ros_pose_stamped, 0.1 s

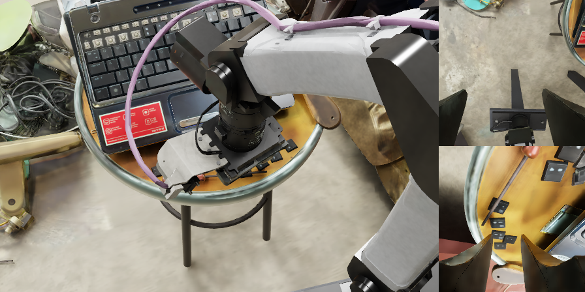R 242 -138 29, 5 1 -100, 93 37 5, 31. L 277 280 317, 47 2 -88, 3 -100 0, 87. Camera -120 4 713, 48 -12 -87, -23 -97 0
right_pose: {position: {x: 0.2419, y: -0.1384, z: 0.0294}, orientation: {x: 0.563, y: 0.826, z: 0.020, w: 0.017}}
right_gripper: {position: 0.0314}
left_pose: {position: {x: 0.2767, y: 0.2800, z: 0.3172}, orientation: {x: -0.969, y: -0.015, z: -0.245, w: 0.005}}
left_gripper: {position: 0.0870}

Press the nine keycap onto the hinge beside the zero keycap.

right_pose: {position: {x: 0.2386, y: -0.1345, z: 0.0296}, orientation: {x: 0.555, y: 0.832, z: 0.021, w: 0.014}}
left_pose: {position: {x: 0.2767, y: 0.2799, z: 0.3174}, orientation: {x: -0.969, y: -0.015, z: -0.245, w: 0.005}}
